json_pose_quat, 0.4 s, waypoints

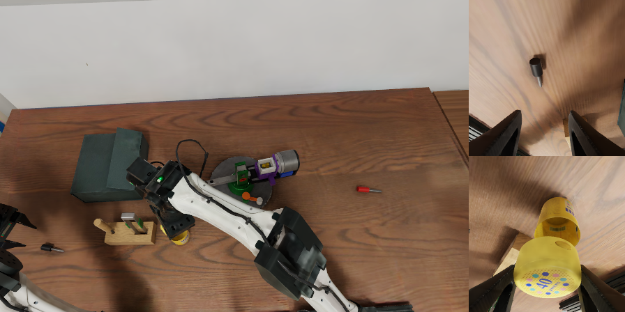R 253 150 116, -8 21 -97, -85 -53 -4, 53. L 252 530 102, -7 -26 -96, 94 -34 3, 43. Camera 55 -3 819, 48 -3 -88, -6 -100 -1
{"right": {"position": [0.253, 0.150, 0.116], "rotation": [0.073, -0.869, 0.482, 0.089], "gripper": 0.053}, "left": {"position": [0.252, 0.530, 0.102], "rotation": [0.087, 0.813, 0.567, -0.101], "gripper": 0.043}}

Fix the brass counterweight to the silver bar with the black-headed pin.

{"right": {"rotation": [0.071, -0.869, 0.481, 0.090], "gripper": 0.043}, "left": {"position": [0.245, 0.545, 0.086], "rotation": [0.078, 0.794, 0.595, -0.100], "gripper": 0.042}}
